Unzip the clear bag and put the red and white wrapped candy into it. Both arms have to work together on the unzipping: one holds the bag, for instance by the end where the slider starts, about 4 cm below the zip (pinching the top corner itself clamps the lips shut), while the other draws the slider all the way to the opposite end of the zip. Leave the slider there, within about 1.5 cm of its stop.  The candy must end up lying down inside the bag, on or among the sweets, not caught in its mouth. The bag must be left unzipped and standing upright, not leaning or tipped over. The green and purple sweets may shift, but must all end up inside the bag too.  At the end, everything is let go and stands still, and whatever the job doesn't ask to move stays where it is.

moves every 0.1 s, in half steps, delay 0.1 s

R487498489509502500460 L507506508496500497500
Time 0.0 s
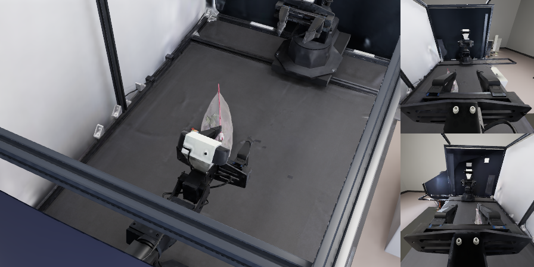C548 R556665479454497411411497546056 L518669406549502587587501451056

R475498475517504498460 L512512514493500492500
R458492459528506496460 L522522524492500489500
R444488451535508497478 L527528529489498488500
R436492446539508497494 L528534530487496489500
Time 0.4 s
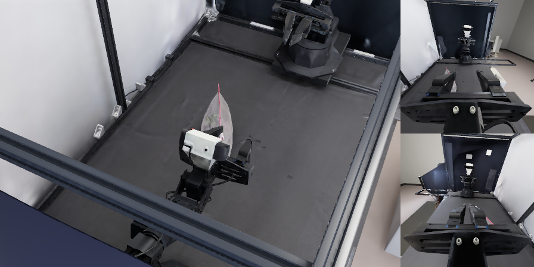C548 R551666473453513413412492547000 L520674410547505588588493453056

R436494446540506494500 L526536531489494488500
R439498447540502494500 L520536532489492488500
R440500448539500492500 L515538533490490490500
R441504450535500490500 L511540533490486494500
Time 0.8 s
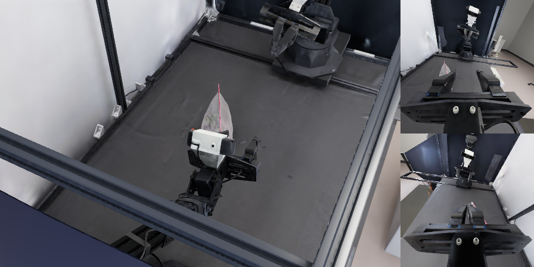C548 R541669463453538420412483544000 L523683416543510590590484459056

R441506450535498490500 L510542531491484496500
R441510454535494490500 L506542528492484498500
R442512456535494488500 L501544527496482500500
R446516459534492486500 L497546524496480505500
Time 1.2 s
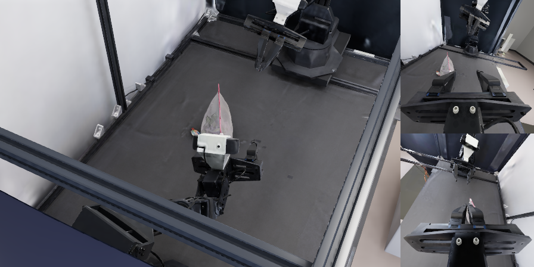C548 R532674455460560431409480535000 L522693421533517593594480471056

R450518461534490486500 L495546521497480506500
R450522466533488485500 L491544516497480506500
R452522469530486484500 L490540515498480508500
R455524472527484483500 L488538511497482511500
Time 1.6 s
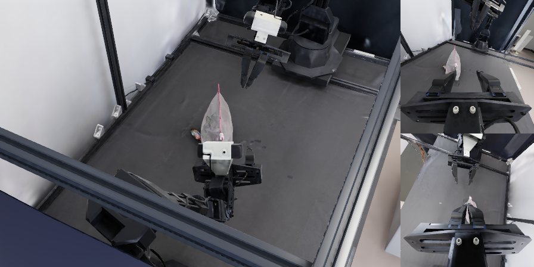C548 R525681448471577443405482524000 L520703423521523595597484483056

R457522475527484483500 L486536508499484512500
R470506487515490490500 L494518506502490508500
R475504491511490492500 L495514503502492508500
R475502491511488492500 L495514503502492508500
